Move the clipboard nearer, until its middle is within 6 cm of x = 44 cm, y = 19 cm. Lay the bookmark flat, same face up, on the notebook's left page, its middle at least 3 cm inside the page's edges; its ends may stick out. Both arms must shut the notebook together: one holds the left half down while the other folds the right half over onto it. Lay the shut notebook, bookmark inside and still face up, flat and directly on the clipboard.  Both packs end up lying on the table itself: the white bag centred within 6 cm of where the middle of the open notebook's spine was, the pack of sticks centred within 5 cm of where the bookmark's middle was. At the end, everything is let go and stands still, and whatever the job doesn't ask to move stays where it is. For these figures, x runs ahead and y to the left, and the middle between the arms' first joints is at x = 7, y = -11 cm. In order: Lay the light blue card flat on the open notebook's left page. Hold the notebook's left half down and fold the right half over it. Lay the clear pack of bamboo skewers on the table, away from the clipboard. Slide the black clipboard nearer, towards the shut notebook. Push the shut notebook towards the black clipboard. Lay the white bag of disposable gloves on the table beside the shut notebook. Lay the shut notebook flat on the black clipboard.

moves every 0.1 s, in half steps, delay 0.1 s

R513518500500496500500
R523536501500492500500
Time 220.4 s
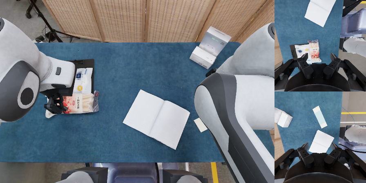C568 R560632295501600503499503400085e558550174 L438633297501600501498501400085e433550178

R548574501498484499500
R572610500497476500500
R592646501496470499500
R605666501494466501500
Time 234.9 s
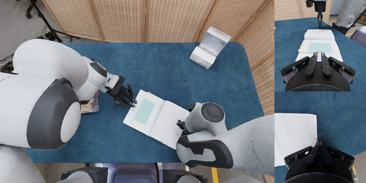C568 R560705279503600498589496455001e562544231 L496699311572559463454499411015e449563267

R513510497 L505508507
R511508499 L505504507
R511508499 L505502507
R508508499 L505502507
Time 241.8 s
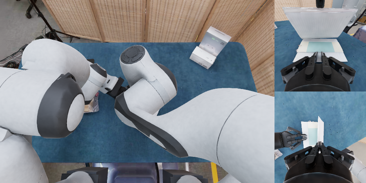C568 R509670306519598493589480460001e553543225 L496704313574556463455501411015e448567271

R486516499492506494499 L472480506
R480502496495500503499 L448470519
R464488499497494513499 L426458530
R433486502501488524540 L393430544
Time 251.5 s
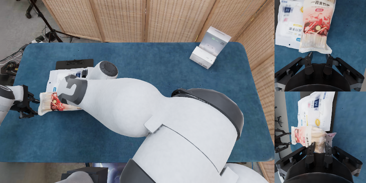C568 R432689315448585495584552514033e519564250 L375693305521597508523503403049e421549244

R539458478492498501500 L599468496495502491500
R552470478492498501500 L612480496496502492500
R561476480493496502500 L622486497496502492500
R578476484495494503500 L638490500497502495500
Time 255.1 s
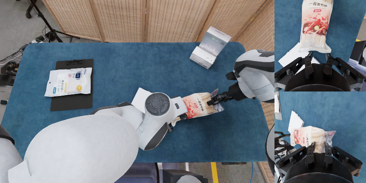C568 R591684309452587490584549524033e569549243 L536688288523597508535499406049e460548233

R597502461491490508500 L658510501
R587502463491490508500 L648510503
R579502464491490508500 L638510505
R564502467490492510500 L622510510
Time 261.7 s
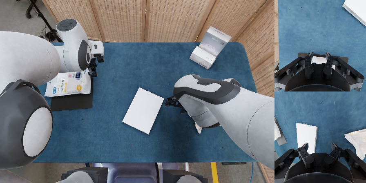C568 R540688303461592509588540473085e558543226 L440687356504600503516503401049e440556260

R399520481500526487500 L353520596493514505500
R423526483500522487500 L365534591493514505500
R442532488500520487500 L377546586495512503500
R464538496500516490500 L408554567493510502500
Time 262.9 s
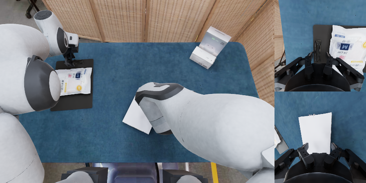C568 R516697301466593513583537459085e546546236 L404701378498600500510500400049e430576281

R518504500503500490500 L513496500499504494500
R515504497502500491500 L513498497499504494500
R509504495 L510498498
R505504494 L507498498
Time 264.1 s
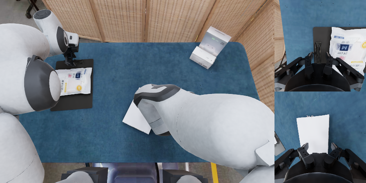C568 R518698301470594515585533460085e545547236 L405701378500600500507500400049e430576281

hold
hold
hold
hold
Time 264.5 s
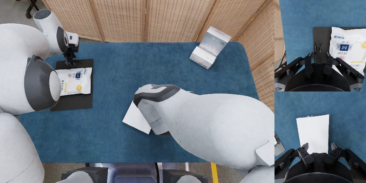C568 R518698301470594514585533459085e545547236 L405701378500600500507500400049e430576281

R497506503500498503500 L494508501499498502500
R494514508502496504500 L490516502
R494514508502494504500 L489516504
R494522508502494504500 L491524505
R492526509502494504500 L491530505
R491530511500496503500 L492532506
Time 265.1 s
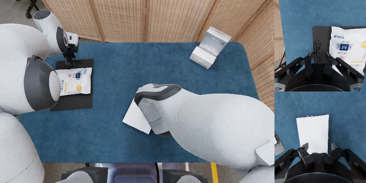C568 R518699300470594515585534460085e545547237 L405702378500600499508499400049e430577281

R490534512 L492528509
R490536512 L494522511
R490536512 L494518513
R491532514 L494514513
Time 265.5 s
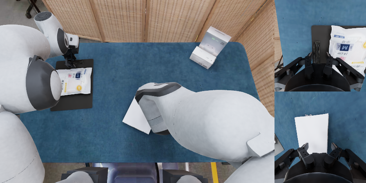C568 R518701300470594515585534460085e544548239 L405704377500600498508498400049e430578282

R491526514 L494514513
R491520514 L494514513502498501460
R491516514 L495514512502498501460
R491514514 L495510509502498501463
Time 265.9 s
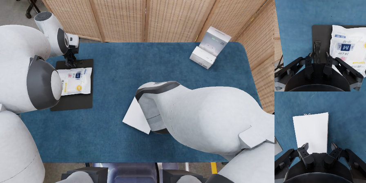C568 R518703300470594515586533461085e543549241 L404705378500600499508499400037e429578282

R493514512 L498506506502498501473
R494514511 L499504502500498500482
R496512507 L500504497500498500492
R498508506 L499504494
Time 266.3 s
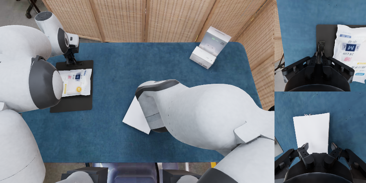C568 R517704301469594515586534461085e542550242 L404705380500600499508499400010e429580283

R499504504 L499504494
R499498502 L499504494
R500496500 L499504494
R500496497 L499504494
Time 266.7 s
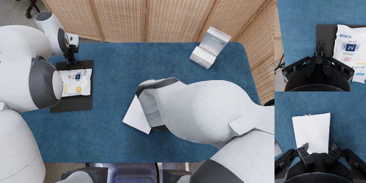C568 R517705302469594515586534461085e542550244 L404705380500600499508499400010e429580283

R500496497 L501504496
R500496497 L501504496
R500496497 L501504496
R500496497 L499504494
R500496497 L501504496
R500496497 L501504496
R500496497 L501504496
R500496497 L501504496
R500496497 L501498496
R500496497 L501492496
R501496498 L500492490500500500536
R501496498 L500490484500500500536
L501492480500500500533
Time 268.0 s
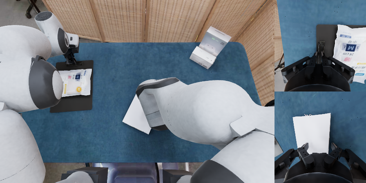C568 R517705302468594515586535462085e542550244 L404705380500600500509500400017e429580283

L503494474500500500524
L505498475500502500515
L505500481500502500507
L505492491
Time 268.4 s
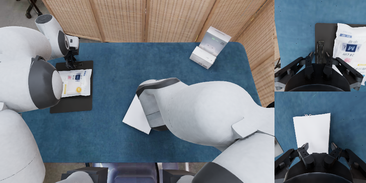C568 R517704302468594515586535462085e542550243 L403707377500600499510499400046e429579283

L506494492
L505498494
L505496494
L505496494
L505496494
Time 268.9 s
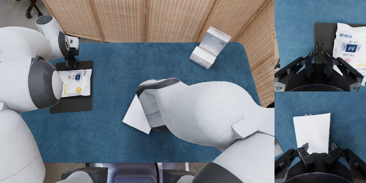C568 R517704302468594515586535462085e542550243 L403707377500600499510499400046e429579283

L505496494
L505496494501502498464
L505496494501502498464
L506496492500502500467
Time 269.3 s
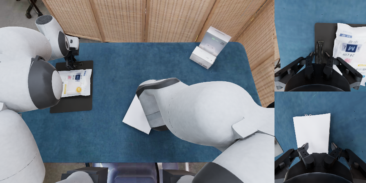C568 R517704302469594515586535462085e542550243 L403707378500600500510500400039e429579283

L506498489498502499476
L506498489498504499476
L506498489498504499476
L506498489
L506498489
L506498489
L506498489
L506498489
L506498489
L506498489
L506498489
L506498489
L506498489
L506498489
L506498489
L506498489
R489502504 L508490484
R481502508 L509482479
R467500514 L516482464
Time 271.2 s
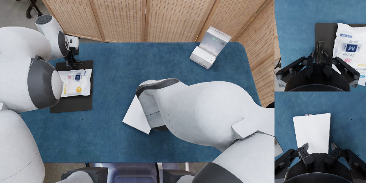C568 R517704301468594514586535462085e542550243 L403707378500600500510500400034e429579282

R460500524 L521482450
R452502530 L530482426
R448506532 L540482408
R444510534 L546482390
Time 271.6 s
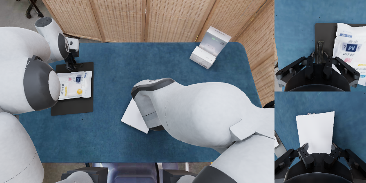C568 R511703303467593514585536462085e541550243 L405707373500600500510500401034e429576280

R444514534 L551482381
R444516537 L553482376
R500500500500500500500 L500500500500500500490
R500500500 L500500500
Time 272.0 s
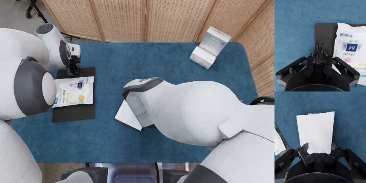C568 R504702306466593514585536462085e539551244 L408707365500600500510500401033e430571277

R510500498 L499500507
R503496503 L499500507
R502496504 L499500507
R502496504 L499500507
R502500504503500497500 L499490507
R502506504504500495500 L499482507
R501508506504500495500 L500474503
R496510507504500495500 L501468498
R486510514504500495500 L506466489
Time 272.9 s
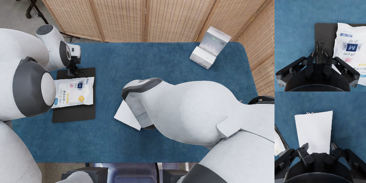C568 R504703305467593513585536461085e539551245 L408707365500600500510500401033e430571276

R475510521504500495500 L509466479
R464510528504500495500 L519466461
R458512532504502495500 L527466442
R456514534502502494500 L534466424
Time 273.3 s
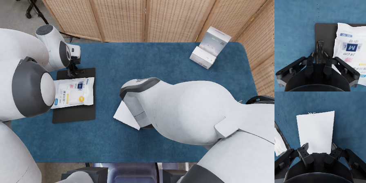C568 R501702307466593514585537462085e538552245 L408707363501600500511500401033e431569275

R455516536502502494500 L539468415502504501490
R458518535502500494500 L538468420503506503490
R458518535 L535468423503506503490
R470518530 L529476433503504503478
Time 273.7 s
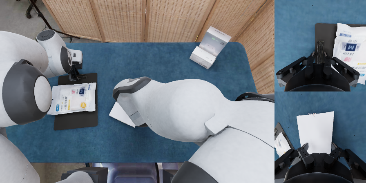C568 R495702311466593514585537462085e536553247 L413706354501600499510499401031e432565271

R481516523502502494500 L523480444503504503479
R489516517502502494500 L517488460503504503479
R494514513 L513498469
R495514512 L512498476
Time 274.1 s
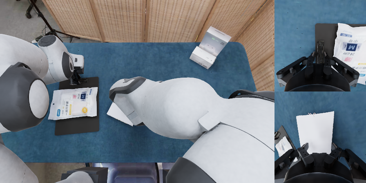C568 R493703312467593514585536462085e534554248 L414706349501600499510499401031e433563269

R495512512 L511498478
R495512512 L511498478500504503519
R496510507 L511496478500504503519
R499506507 L511498478500504503519
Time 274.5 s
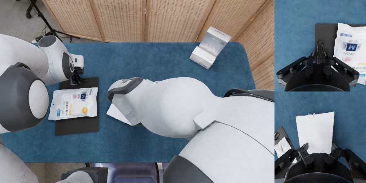C568 R493704313468594515586535462085e533555249 L415706349501600499510499401035e433563269

R502502504 L509496479500504503512
R503498503 L507492482
R503498500 L505490488
L501488496
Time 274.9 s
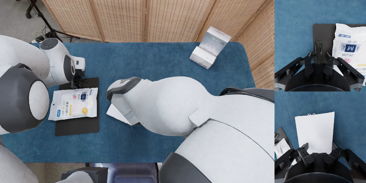C568 R492704313469594515586535462085e532556249 L416707346500600499509499400050e433562268

L496488502
L495490503
L493492505
L495494506
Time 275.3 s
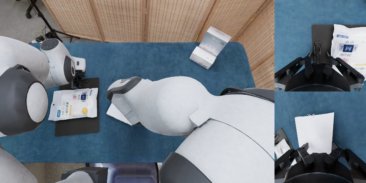C568 R493704314469594515586535462085e532556249 L416706346500600499508499400050e433561267

L496496505
L499500504
hold
hold
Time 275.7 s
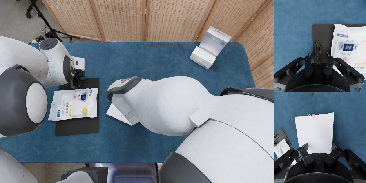C568 R493705313469594515586534462085e533556249 L416705346500600500508500400050e433561267

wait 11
R504490498 L500494500
R508482496 L500486500
R512472495 L500474500
R515462494 L500464497
R515454494500494500500 L501452496497494497500
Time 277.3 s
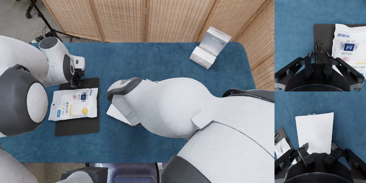C568 R494702313469594516587534464085e534554247 L415705347499600500508500400050e433561266

R514448493498488499500 L504442493497488495500
R508448491500468497500 L500440487495472491534
R503450487502450494500 L498442483490460487534
R490460487503432490500 L493452474487446481532
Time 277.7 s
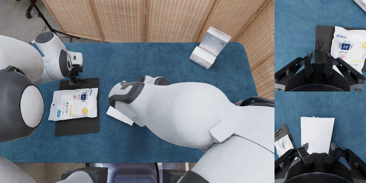C568 R495697313469594514591533476085e537551243 L415699347501600497517497401057e433559264

R482468488506420487500 L490462471485436477523
R472480490507412485500 L484474466486430476514
R468492495508408484500 L481482463485426474505
R457498501508406484500 L474486456485424474500
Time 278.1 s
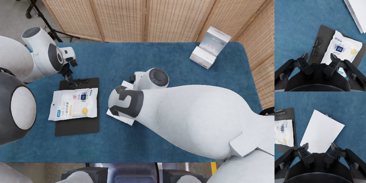C568 R491692311473596504594525523085e539549240 L411695342513599491550486415085e430557262

R447502508508404484500 L471488450486424473500
R430506515508404484500 L463486441486426473500
R418514521508404484500 L457484433486426473500
R406520526508404481500 L454482423486424473500
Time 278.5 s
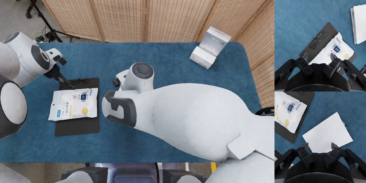C568 R482690310480598499572516567085e537550240 L404695335527596490576472441085e426557261

R396524528508404481500 L453478419488424474500
R392528530508404481500 L455478419488424474500
R391530532508402481500 L458476419488424474500
R399534531508410481500 L465478427489430475500
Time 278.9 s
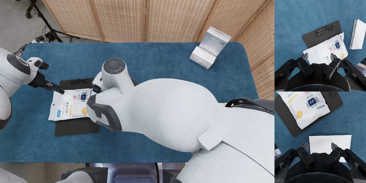C568 R469690311488599497537507593085e531554243 L394695325538592493588462472085e421556258

R406538532507420482500 L469480433491436477500
R419538532504440485500e450558552 L478482445495452481500
R430536531503458487500e455554548 L486482454500464484500
R447532529502476491500 L494484466503478490500
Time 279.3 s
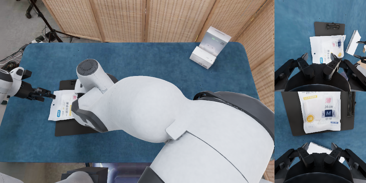C568 R455693312496600499498501600085e524559248 L386694315547589499589453501085e417555255

R460526529499488494500 L500484474504486493500
R478520526498494496500 L509484486505492494500
R489516522 L514484493505494494500
R496514520 L517484496507496495500
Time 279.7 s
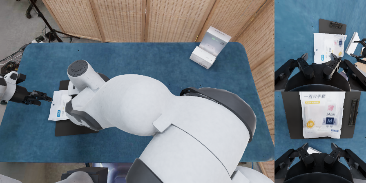C568 R449695314497600500491500600085e520563251 L384694312548588501588452507085e416554254

R499512517 L515484497507496495500
R500512516 L515484497507496495500
R500510516 L515486497507496495500
R500508510 L514488496507496495500
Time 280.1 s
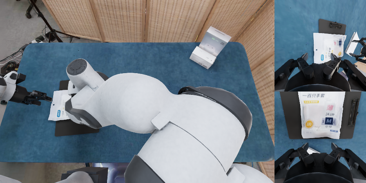C568 R449696316499600499490501599085e520564252 L384693311548588502587452507085e416554253

R498504506 L510490498505498497500
L507494498
hold
R500498497
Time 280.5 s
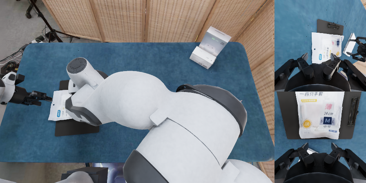C568 R448697317499600499490501599085e519565253 L386691311550587504586450508085e416553251

R503498497 L499504502
R503498497 L496506502
R503498497 L496506502
R504498498 L496506502
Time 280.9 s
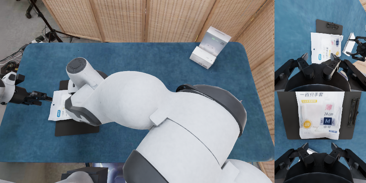C568 R448697316499600499490501599085e519565253 L386691311550587504586450507085e416552251

R503498497 L496506502
R503498497 L496506502
R503498497 L496506502
R512510492501504498500 L506518502
R519524487 L514530501
R519536487 L516544500
R513542490503504500500 L511548499499502502500
